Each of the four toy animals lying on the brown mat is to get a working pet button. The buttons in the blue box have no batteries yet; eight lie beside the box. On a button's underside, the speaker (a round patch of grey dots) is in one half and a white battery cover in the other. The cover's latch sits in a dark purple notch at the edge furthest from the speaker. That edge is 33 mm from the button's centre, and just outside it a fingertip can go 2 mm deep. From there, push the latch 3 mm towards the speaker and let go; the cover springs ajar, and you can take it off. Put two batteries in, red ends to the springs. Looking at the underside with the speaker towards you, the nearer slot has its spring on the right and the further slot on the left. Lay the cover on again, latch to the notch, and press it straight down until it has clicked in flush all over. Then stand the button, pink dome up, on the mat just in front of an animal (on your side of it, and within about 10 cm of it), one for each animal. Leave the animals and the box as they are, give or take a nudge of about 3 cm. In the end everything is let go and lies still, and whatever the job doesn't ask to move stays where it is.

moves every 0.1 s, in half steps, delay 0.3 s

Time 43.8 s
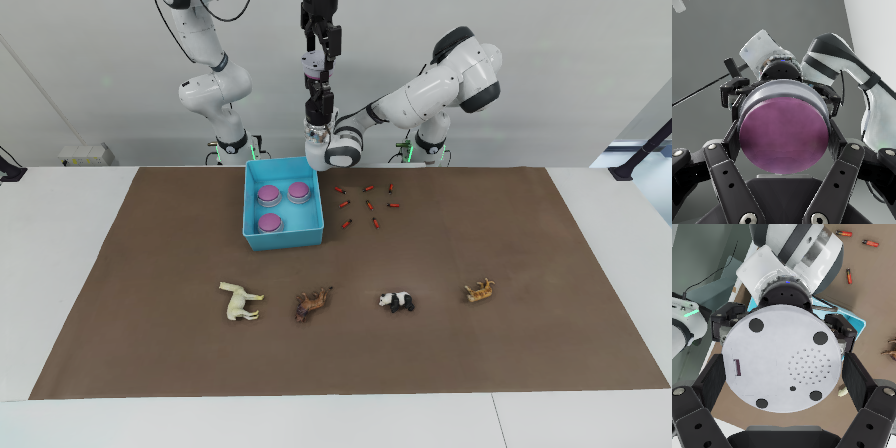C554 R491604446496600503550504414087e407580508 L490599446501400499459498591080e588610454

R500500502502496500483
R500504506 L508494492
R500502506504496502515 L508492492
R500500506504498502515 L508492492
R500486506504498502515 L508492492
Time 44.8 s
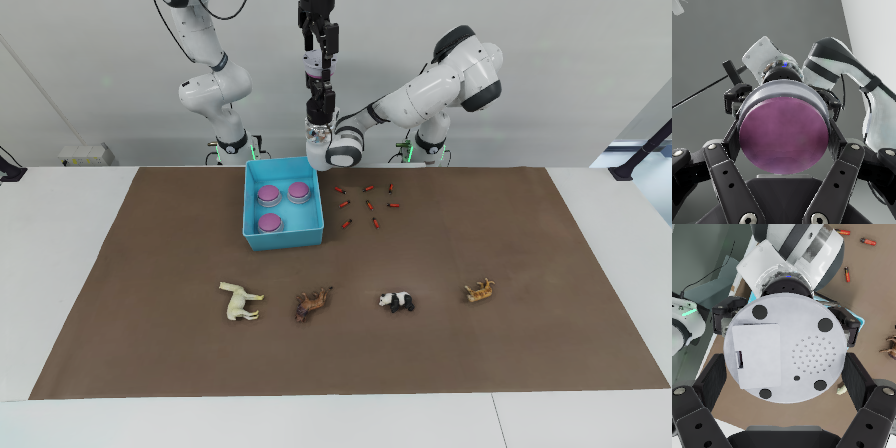C554 R490602446497600502550503414087e406579509 L491599447501400500458499591080e588609454

R489458530496522496479 L494506496
R496470520496546498479 L494506498
R502484510498588498480 L494506498
R506492504500618498500 L494506500
R508494500500638498500 L494506500
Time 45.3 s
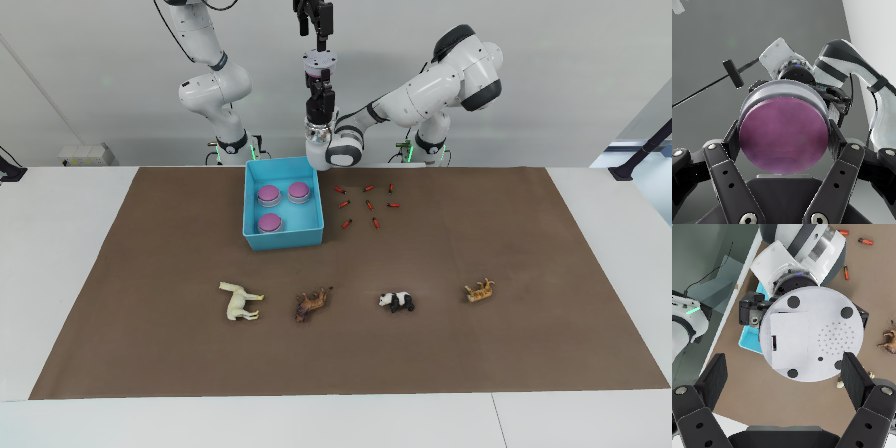C554 R487595451499600498545499411069e404579512 L491598446501400499458499591080e588609455

R506494500500646498500 L494506500
R506492500500650498500 L496504500
R506490500500652496500
R506488500500630496500
R506486502502608496500
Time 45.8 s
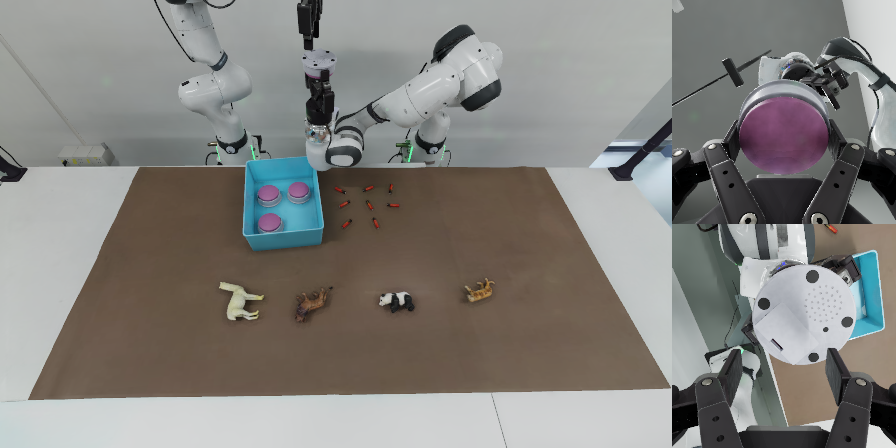C554 R487595452498600497473497404066e404579513 L490599446501400499459499591080e588609454

R506486502502568498500
R504484502502538498500
R506484502502518498500
R506482504502512498500
R506482504502508498500
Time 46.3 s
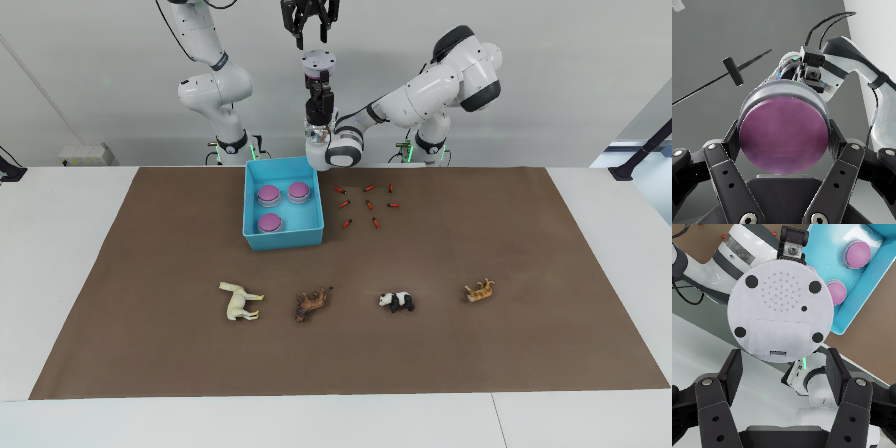C554 R487596451497600498418497443066e405579513 L490599446501400499459499591080e588609454

R506482504502508498500
R508484502
R508490498
R508496496
R508500496
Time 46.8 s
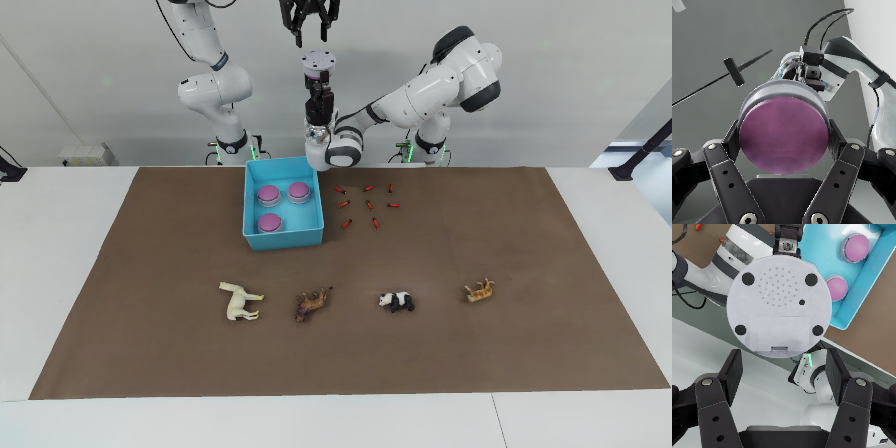C554 R486594452497600498414497448066e406579513 L490599446501400499459499591080e588609454

R506502494
R506504496
R504502498
hold
hold
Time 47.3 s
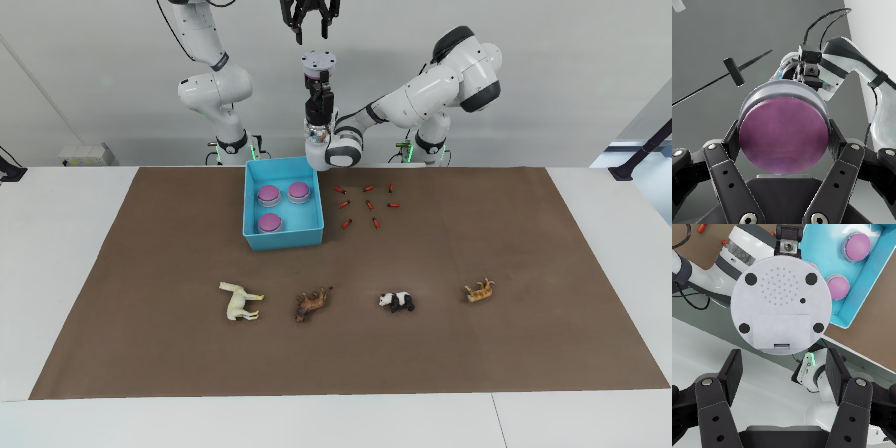C554 R487593452498600499414498449066e406580512 L490599446501400499459499591080e588609454

R498498504
hold
hold
hold
hold
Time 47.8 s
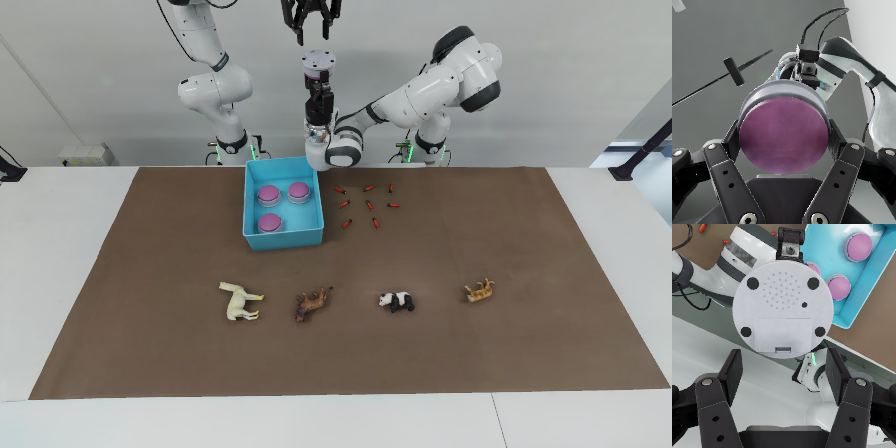C554 R488593452498600499414498449066e407580512 L490599446501400499459499591080e588609454

R498514502498500498500
R498528502496500496500
R496536502496500494500
R494542502494500494500
R488540502494500494500
R484536500492500494500
R484528500492498496500
R484520498494498496500
R484514498494496498500
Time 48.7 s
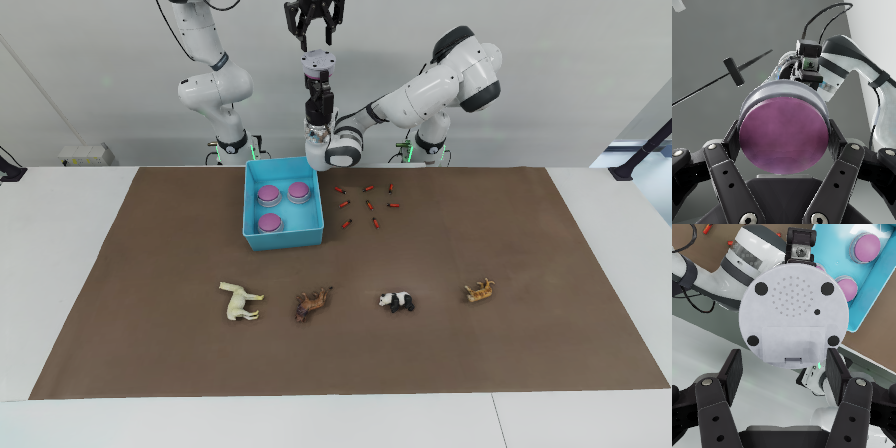C554 R489598452500600500414500450066e406579514 L490599446501400499459499591080e588609454

R486512496496496496500
R488510494496496496500
R488510494496496496500
R488510498
R490510502
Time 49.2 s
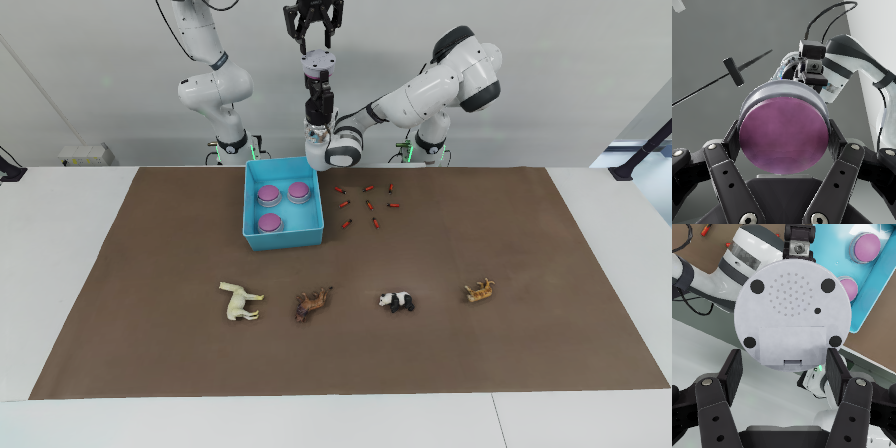C554 R489599453501600499413500450066e404580517 L490599446501400499459499591080e588609454

R494510504
R498506502
R500504500500500502478
R502500496500500500478
R504498496500500500479
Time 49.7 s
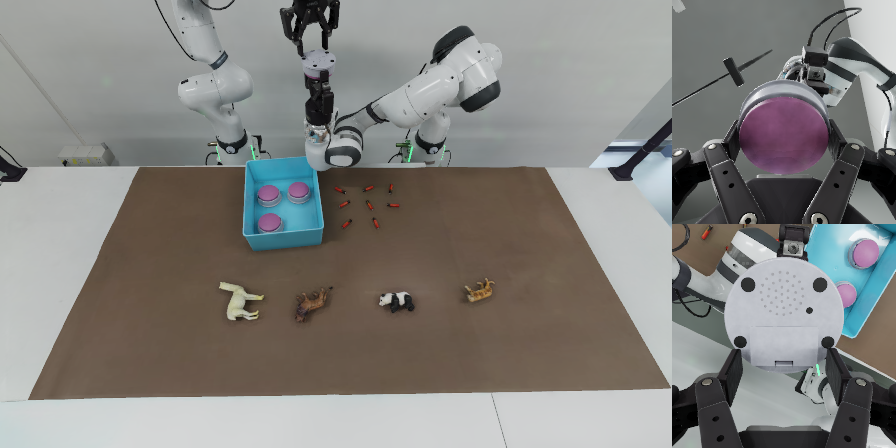C554 R487600452502600497414500449066e402580520 L490599446501400499459499591080e588609454

R502502496502500502495 L502498502
R504500498502500502495 L502498502
R504500498502500502495 L502498502
R504500498 L502498502
R504500498 L502498502
R504500498 L502498502
R504500498 L502498502
R504500498 L502498502
R504500498 L502498502
R504500496 L502498502
R502500498
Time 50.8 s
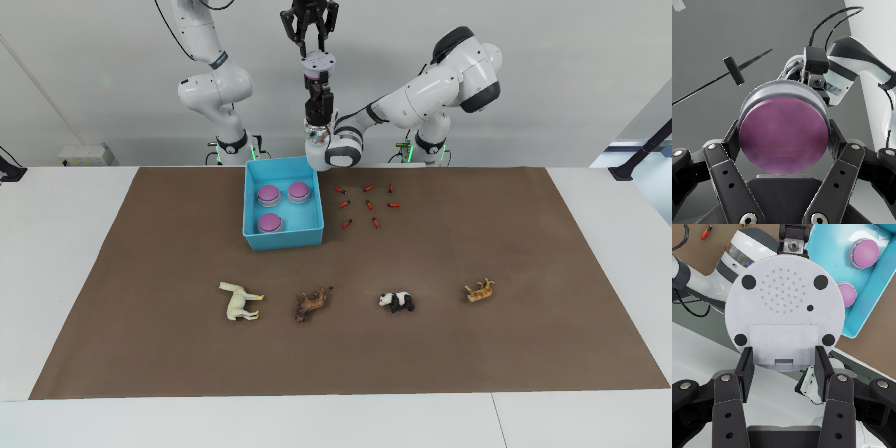C554 R487600453502600496414500449049e402580521 L490599446501400499459498591080e588610454

R502500498
hold
hold
hold
R500486498498502500481
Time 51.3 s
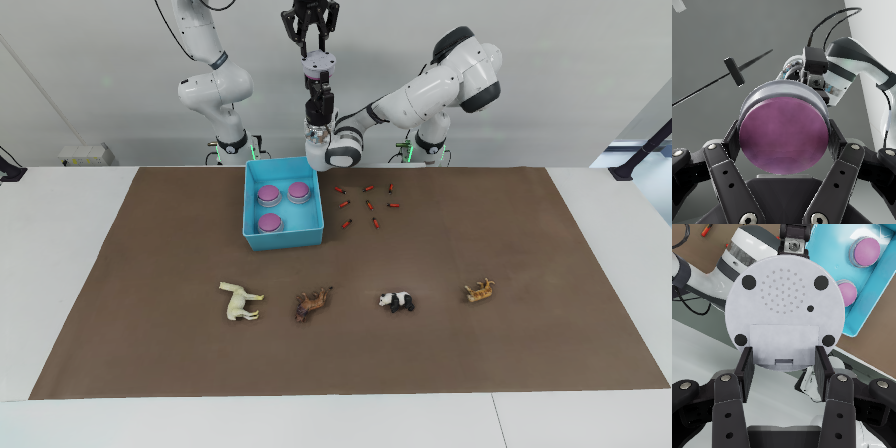C554 R487600452502600498414500449049e402580519 L490599446501400499458498591080e588610454

R500472496
R506446480
R513424462
R534432417496506498490 L498506512e510510490
R551448377498510498490 L495508526e510510490
R561500355500514498490 L493508536
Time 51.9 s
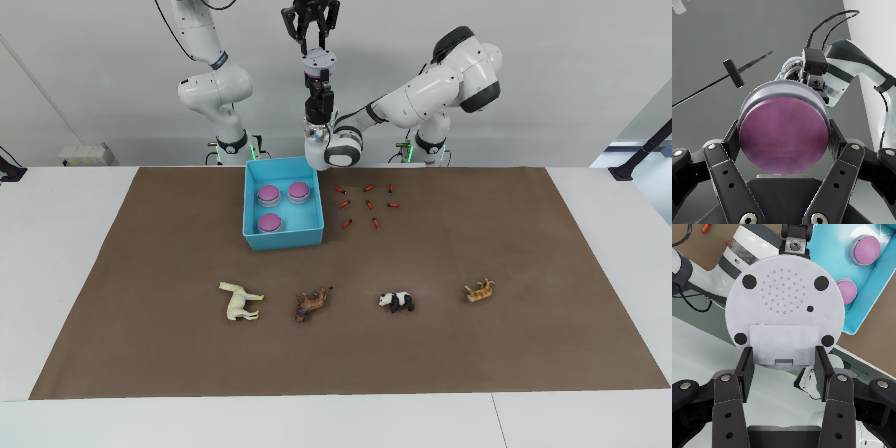C554 R487598452501600498415500448049e404580516 L490598446502400499459499591080e588609454

R565542345504516498490 L495508536506500496490
R561582357504518498490 L497510532506500496490
R555602373500518498490 L497512530506500496490
R546612391496520498490 L498512518e506510490
R536616403494520498490 L498510508e508512488
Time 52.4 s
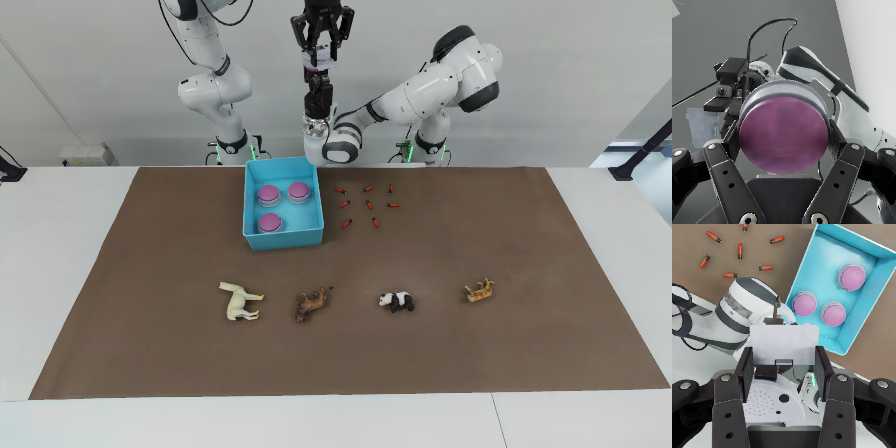C554 R497600427500600499412500453049e415583494 L489598454502400501458500591080e587609454

R528622407494520500490 L498510498
R522626406494520500490 L500510492
R522630402494522500490 L500510488506502498490
R524632398494522500490 L500510488506502498490
R524632396494520500490 L502510488
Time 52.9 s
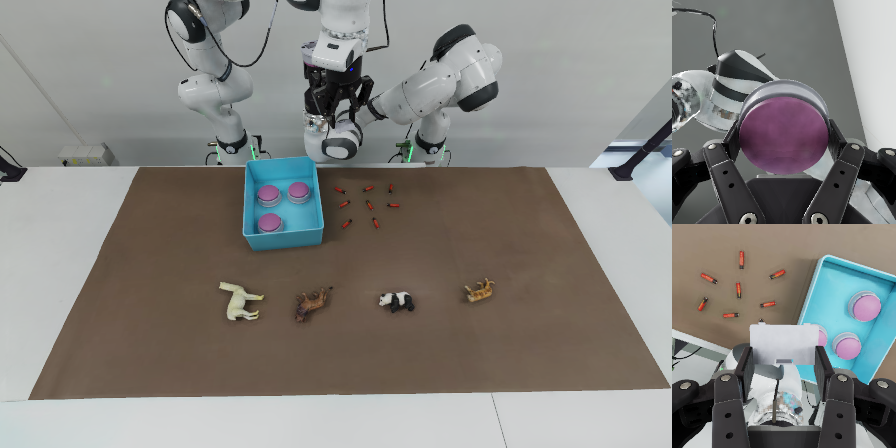C554 R506623408501600501408501461049e420588481 L489598458501400502458501591080e587609454

R528630397494520500490 L502508490
R528634403494520500490 L502504494
R528636411492520502490
R523642428492520502490
R519646442492520500490 L498498504
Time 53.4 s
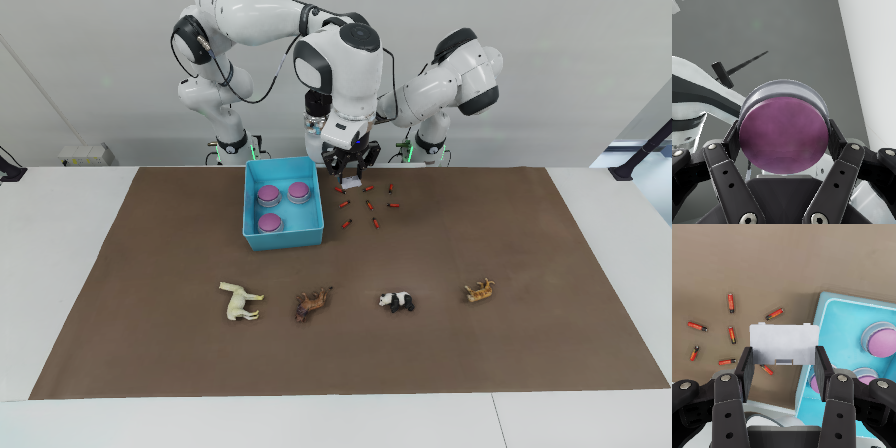C554 R512652390500600502404501471049e425595470 L489599456501400499459499591080e588611453

R511650462492520500490 L498498504
R498652478492520502490
R492638488492516502490
R488622492492512502490
R488596492490508502490
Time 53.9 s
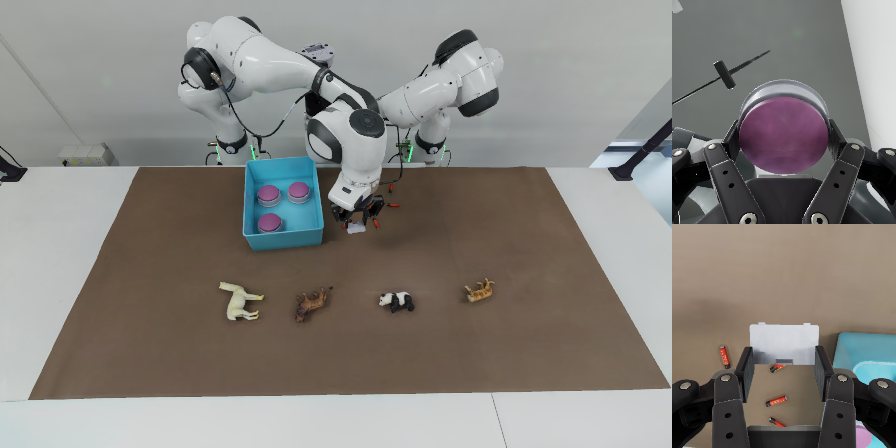C554 R517685380500600503402501482049e430605459 L489599456501400498459498591080e588611452

R488576490490506500490
R488554490490504500490 Le504504496
R488540488490504500490 Le504504496
R488528488490504500490
R490520486490504500490 L502498496
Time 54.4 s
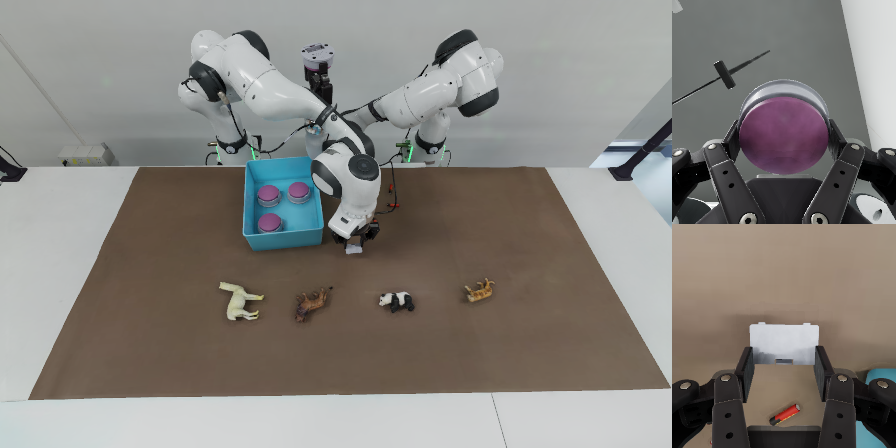C554 R517711380500600504401500487049e432611455 L489599456501400499459498591080e588611452

R490512486490504502490 L502498496
R490508486490504502490 L502500496
R492502484490504500490
R492500484490504500490
R490494484490504500490
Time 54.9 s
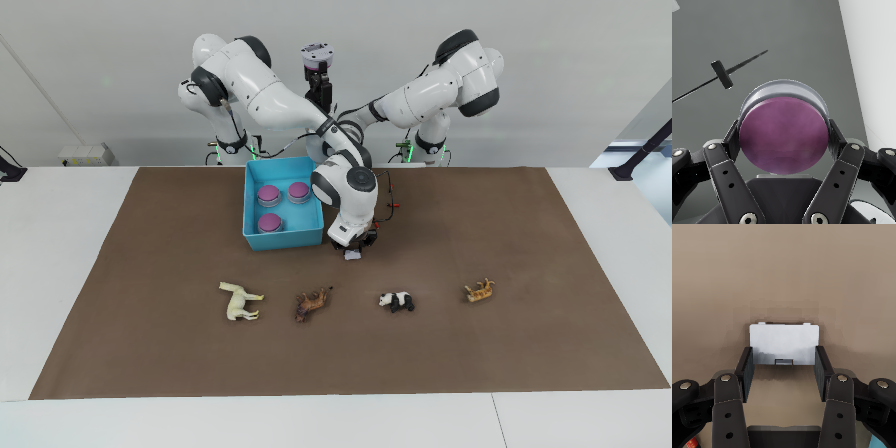C554 R517720380500600504401500487049e433613454 L489599457500400499459499591080e589611452

R490494484492504500490
R490494486492502500490
R490494486492502500490
R490494486492502500490
R490494486492502500490
R490494488492502500490
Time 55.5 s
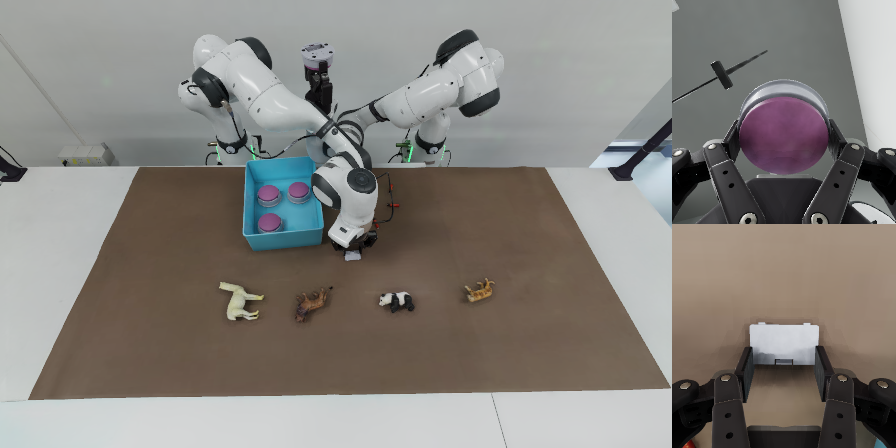C554 R517721380500600503401500487049e434614453 L489599456500400500459500591080e589611452

R490494494494502502490
R490494498
R490494498
R490494500
R490492500
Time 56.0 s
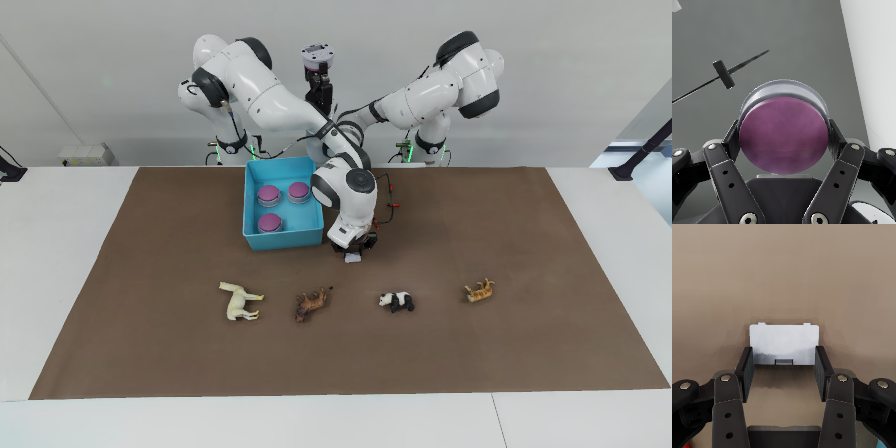C554 R517721379500600501401500488049e434614453 L489599456501400499459499591080e589612452

R490492502
R494492504
R498492504
R502492502
R504492500
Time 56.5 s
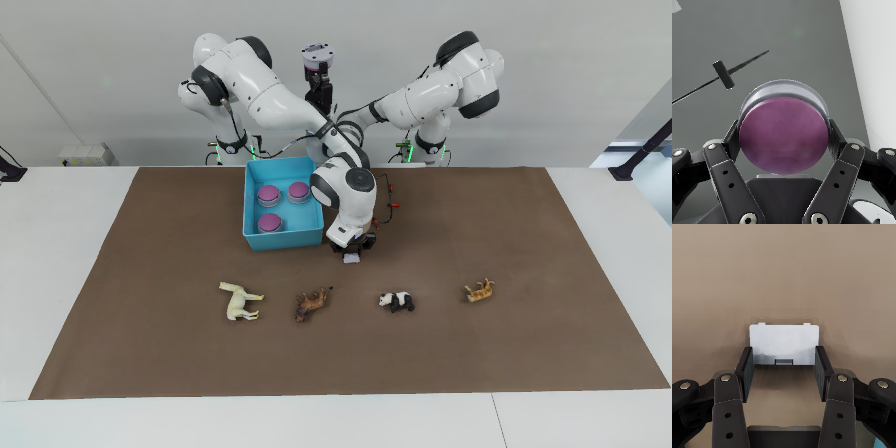C554 R516722378499600499401499488049e434613454 L489599456501400499459499591080e589612452

R504494500
R504496500
hold
hold
hold
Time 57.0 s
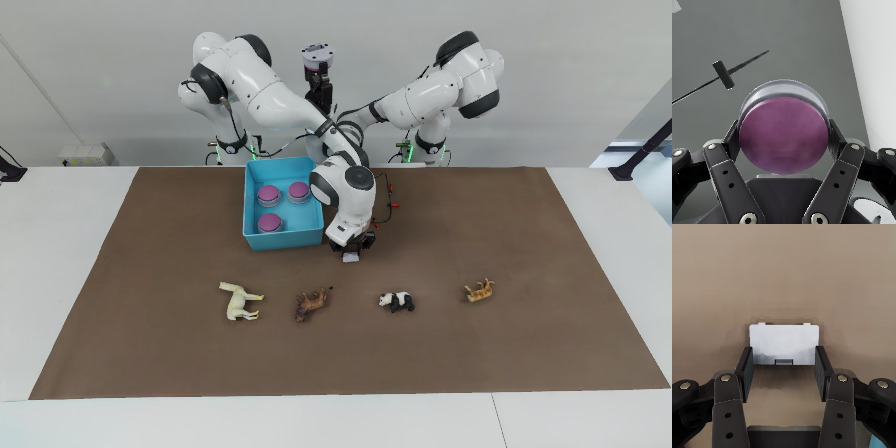C554 R515721378499600499401499488049e433612455 L489599456501400499459499591080e589612452

R502500500502500500514
R502500500502500500510
R502500500502500500510
hold
hold
hold
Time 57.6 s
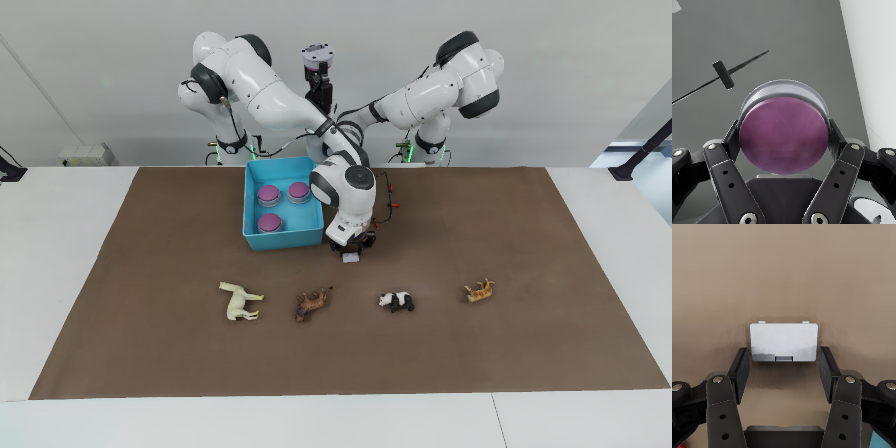C554 R515721378499600499401499488058e433612455 L489599456501400499459499591080e589612452

hold
hold
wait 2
R504502498
R502482498 L506500518
R502462498 L511500534
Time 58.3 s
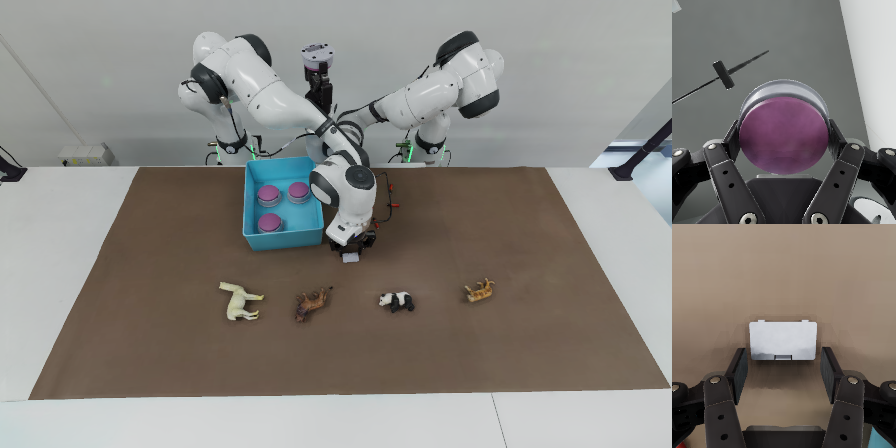C554 R515720379499600499401499488059e433612455 L489599456501400499459499591080e589612452

R502428498500504498467 L521500562
R500400502498508498467 L530500587
R498366506496526502469 L542500609
R494344510494542504485 L547500625
R499348548492556504500 L548500623
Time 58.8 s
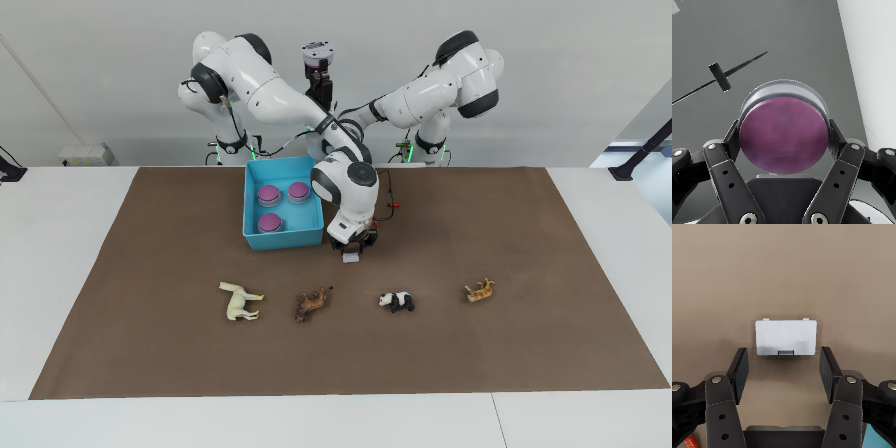C554 R516715378499600499401499489049e433611456 L490599461501400499459499591080e589611452

R504362582490562504500 L546500615e503456538
R507410626488564504500 L540500599496498496490e503462534
R503452656488564506500 L536502581
R493504670488564506500 L533502563
R485536670486564506500 L531502553
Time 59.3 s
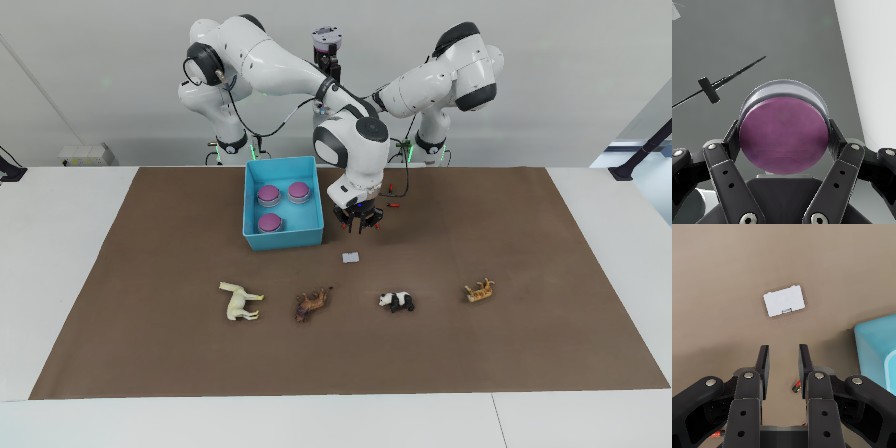C554 R519686385496600494403497522026e432602465 L496599483502400498460497591080e588608455

R477570628484558502500 L525502537
R474590587482552500500 L520502524
R469596541484538500500 L516502516
R470592511486528500500 L514500512
R476576496490516500500 L514500510
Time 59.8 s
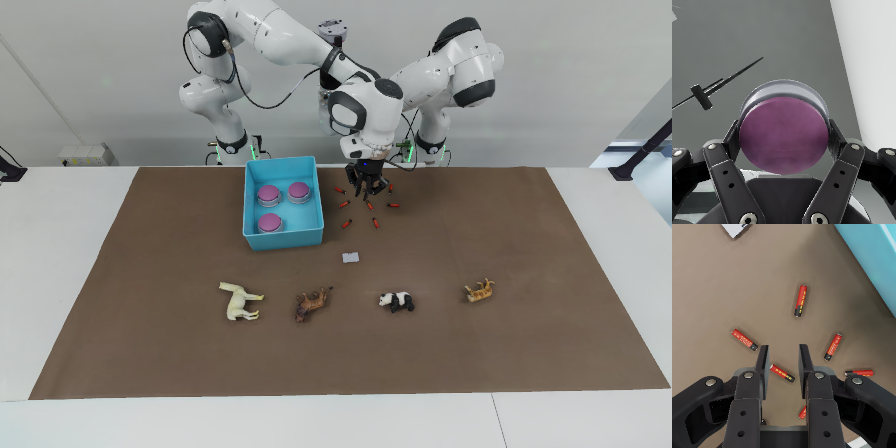C554 R523690412489599492417495556026e431593478 L499599491501400497459497591080e587606457

R484566490492508498500 L514500510
R492546490494504498500 L512502510
R496530490494502498500 L508502506
R496518492494500498500 L504502500
R496510492494500498500 L500502496
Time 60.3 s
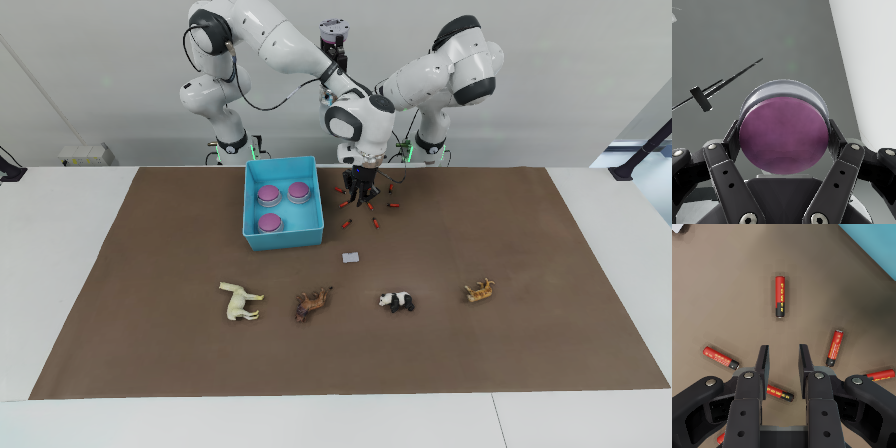C554 R520704417487599490427497568026e431593479 L500599492501400498459497591080e587605458

R496508492494500498500 L498502492
R496508492494500498500 L496500492
R494508494 L496500492
R494506498 L494500494
R496502500 L496500494
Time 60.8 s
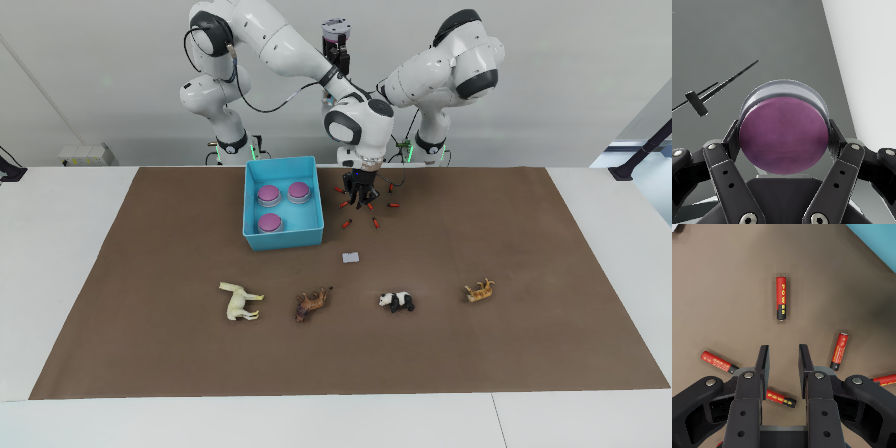C554 R520706416487599489427498568026e432593479 L501599493501400500459500591080e588603460

R496498500 L496500496
R498494500 L498500498
R498494500
R498494500
R498494502
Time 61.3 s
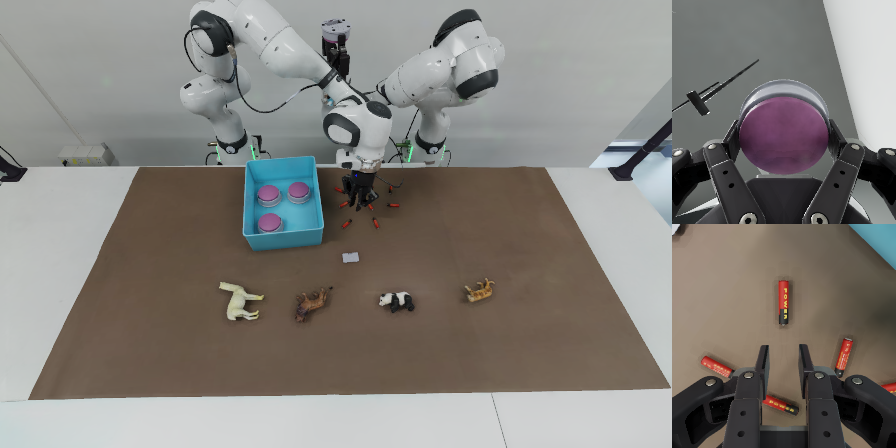C554 R519708416488598488427500568026e432593479 L501599493500400500458500591080e588603460

R498494502
R498496502
R496498502
R496500502
hold
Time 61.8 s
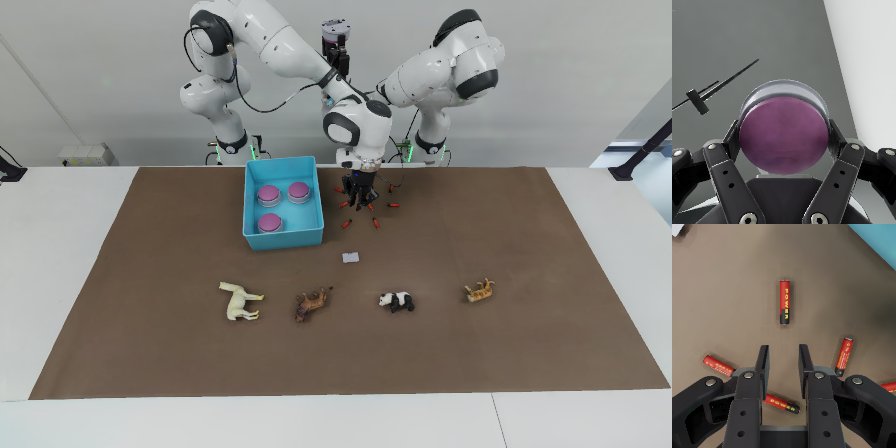C554 R519707416488598487427500568026e432593479 L501599493500400500459500591080e588603460

hold
L498500496
L498500496
R490516488
R480532478
R477546472
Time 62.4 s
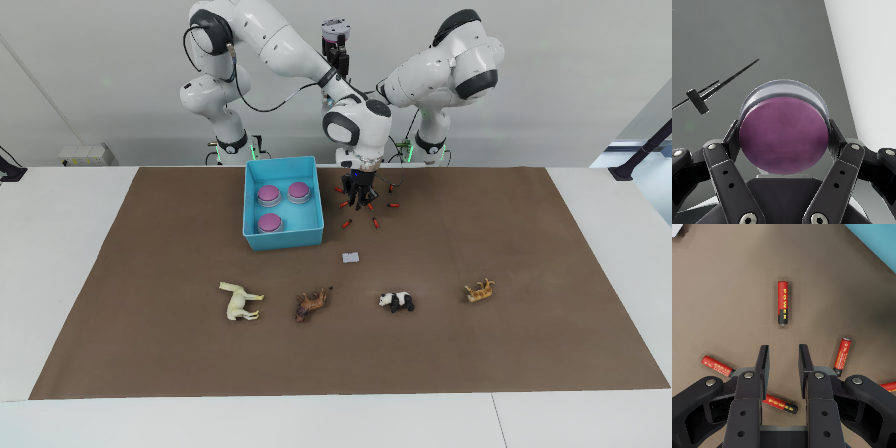C554 R519707416488598487427500568026e432593479 L501599493500400499459499591080e588603460

R481556472
R490558476
R500558482
R510554486
R514548488
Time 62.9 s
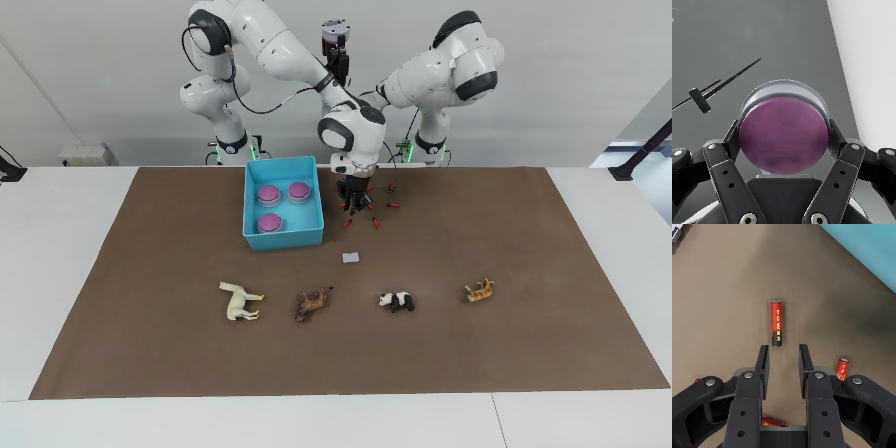C554 R514711413487598487428500569026e432593479 L501599492500400498459498591080e588604460

R514542488
R514538488
R514532488
R514526490
R514524490
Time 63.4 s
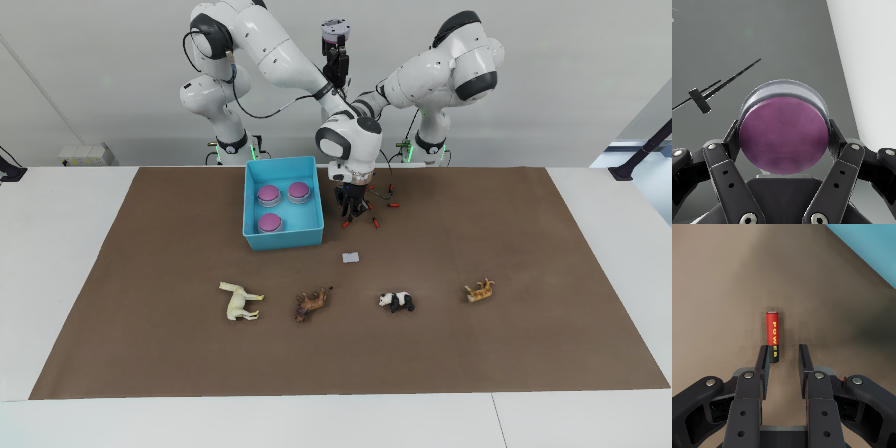C554 R513718412487598487427499569026e433595477 L501599492501400498459498591080e587604460

R514522490
R514524490
R514524490
R514524490
R514524490
R514524490
R512524490
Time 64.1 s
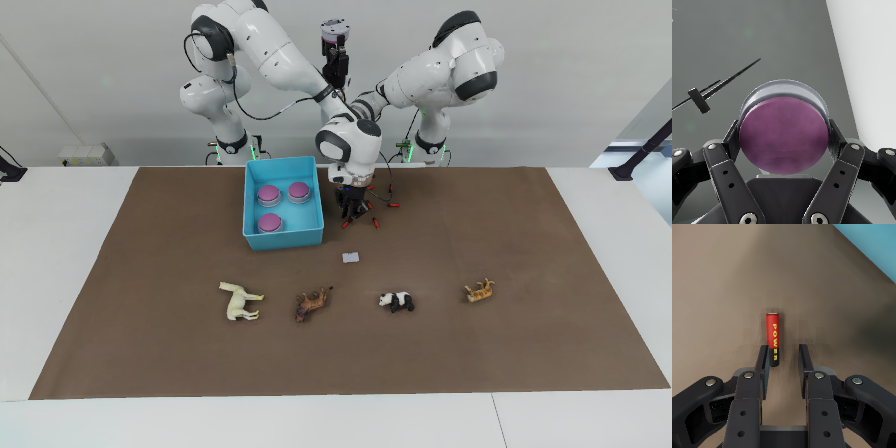C554 R513719412487598487427499569026e433595476 L500599493500400499459499591080e587604460

R510518492
R510512492
R510508492
R510508492
R510508492
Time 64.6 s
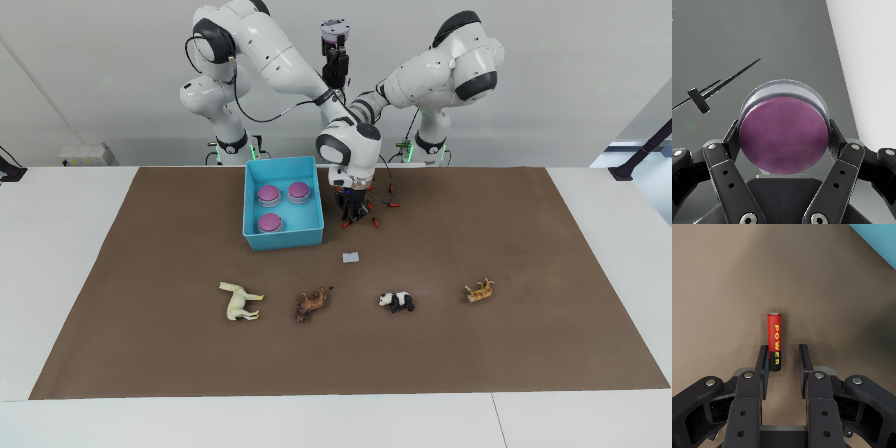C554 R514722412488598487427500568026e434597475 L500599493500400499459499591080e587604460

R510508492
R510508492
R508508492
R506508494
R504508496
R502508498
R502508500
R500508500
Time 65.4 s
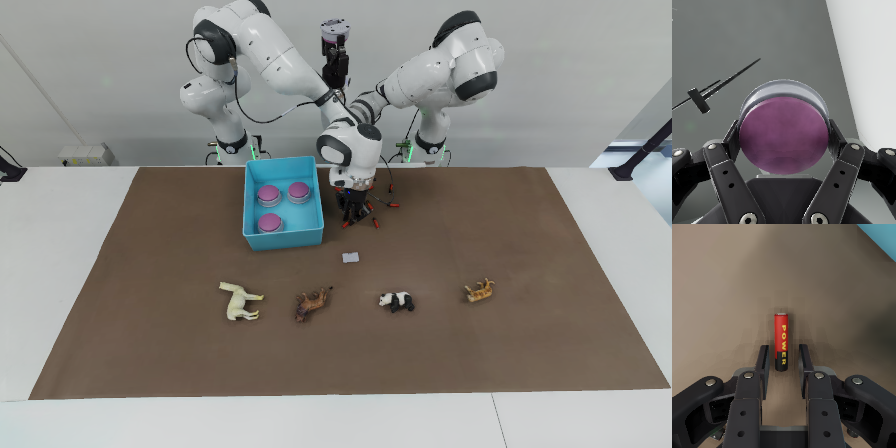C554 R515722411488598487427500568026e435597475 L500599493500400499459499591080e587604460

R500508500
R500506502502500502474
R500504502502500502475
R500486502502500502476
R498460504502500502490
R498424504502500502490
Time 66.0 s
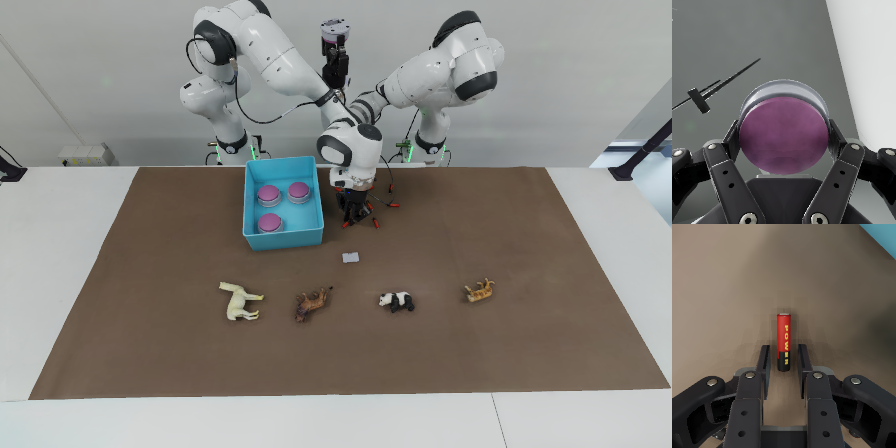C554 R515722411488598487427500568017e435597474 L500599493500400499459499591080e587604460

R496388506502500502490
R492344514504502498490
R485312526506504496490
R473292537510506492490
R465284547510506492490
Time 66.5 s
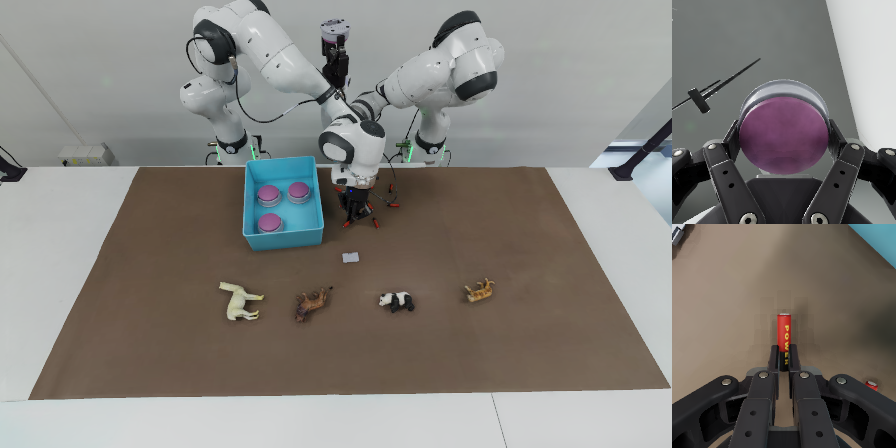C554 R516716409488598486428501569010e434596476 L500599492500400499459499591080e587604460

R457288555512506490490
R453294561512504490490
R451302565512504490490
R453304567512504490490
R455306567514504488490 L498500484
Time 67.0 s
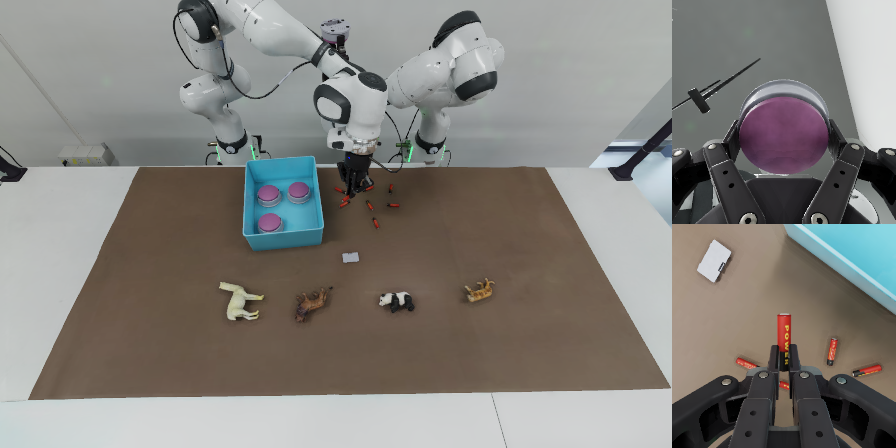C554 R514682410491599488434503575010e424588485 L500599492500400499459499591080e587604460

R457306567514502488490 L495500468
R457308567514502488490 L487500440
R457308567514502488490 L484500416
R459308567514502488490 L476498385
R461308567514502488490 L471498361
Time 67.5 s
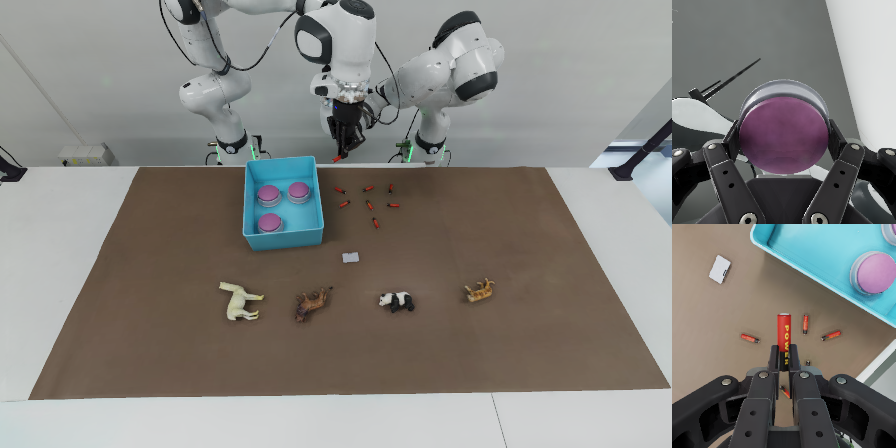C554 R506647416495600492441503580010e415582495 L500599491500400499458499591080e588604459

R463308567514504486490 L469498351
R465308569514504486490 L467498347506504500490e525556446
R466320591514506486490 L469500361508504500490e519556448
R470334611516504488490 L473500375510504502490
R479384630514502490490 L478500396510504502490
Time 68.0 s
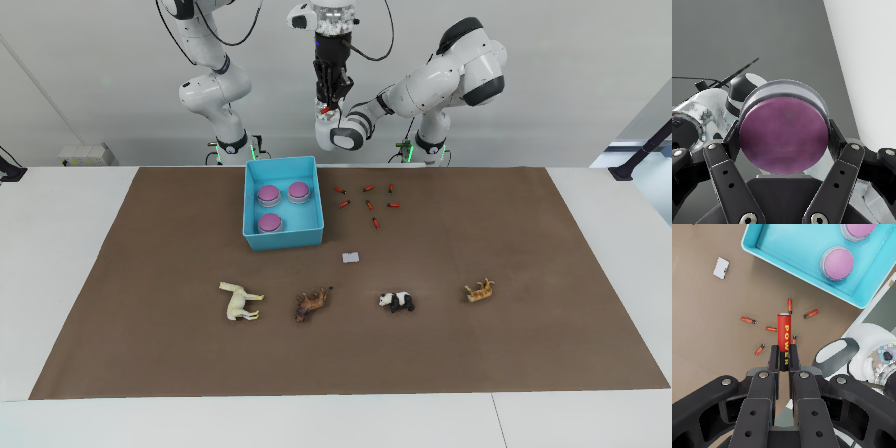C554 R499614422500600496446503584010e412581498 L496599472500400503457503590080e591606456

R485426640512498492490 L482500412510506502490
R491466638510496494490 L483500428508506502490
R485488636508494496490 L485500436508506502490
R480508618506494498490 L489500454508504502490
R474524601506494498490 L491500468508504502490e502526482
